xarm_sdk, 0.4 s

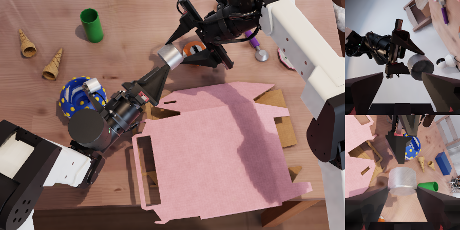R 440 -1 166, -4 76 -64, 53 57 64, 48. L 384 35 185, 70 -70 14, 43 25 -87, 67. Camera -2 29 885, 39 -2 -92, -4 -100 0
right.set_servo_cartesian([440.4, -0.7, 166.1, 135.4, -25.2, 160.0])
right.set_gripper_position(469)
left.set_servo_cartesian([383.7, 34.7, 184.8, -80.7, 28.3, -130.2])
left.set_gripper_position(646)

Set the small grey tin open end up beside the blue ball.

right.set_servo_cartesian([431.6, -6.7, 180.4, 133.1, -33.4, 156.9])
right.set_gripper_position(369)
left.set_gripper_position(635)
